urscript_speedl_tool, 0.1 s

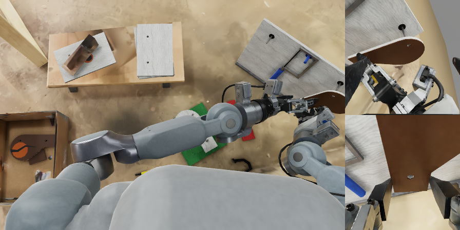R 470 1043 247, 34 66 67, 71 28 -64, 48. L 406 909 236, 91 30 29, 39 -86 -32, 101. Camera 1190, 0 98 20, 100 0 0

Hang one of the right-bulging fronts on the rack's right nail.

speedl(in_tool([0.003, 0.006, 0.055, -0.08, -0.09, 0.09]), a=5) # right
rq_move(244) # right
speedl(in_tool([0.003, -0.001, -0.001, 0.00, 0.00, 0.00]), a=5) # left
rq_move(0) # left
